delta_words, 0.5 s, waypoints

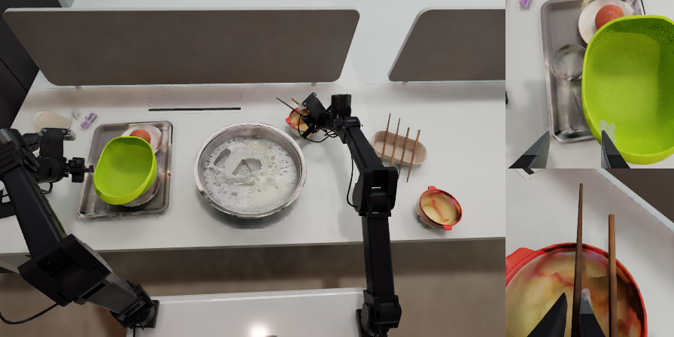R 209 842 754, -48 60 64, 68 -21 70, 13. L -459 688 431, 2 82 57, 100 0 -3, 43. Camera 915, 1 84 54, 100 -2 0

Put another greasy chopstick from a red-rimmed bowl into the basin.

R right 5 up 33 near 14 tipnear 1 close 13 L right 0 tipaway 0 open 1
